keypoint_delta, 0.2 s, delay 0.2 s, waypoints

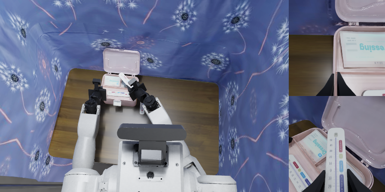R -89 1222 547, -58 41 71, 76 -6 65, 30. L -265 1276 551, 9 60 80, 99 0 -11, 4. Camera 1411, 0 93 36, 100 0 0

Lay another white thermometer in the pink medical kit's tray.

R480499524480519441444517445 L504500500493500501502500500
